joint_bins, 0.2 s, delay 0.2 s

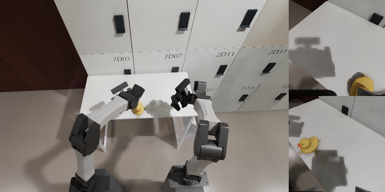R joints -11 95 64 -21 -43 -41, 404 -236 156, 58 58 -57, 71 -70 1, 74. L joints -35 112 89 -44 -42 -62, 403 67 143, 62 38 -69, 56 -83 4, 74. Camera -123 -47 987, 57 0 -82, -4 -100 -3

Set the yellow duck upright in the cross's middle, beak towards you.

done
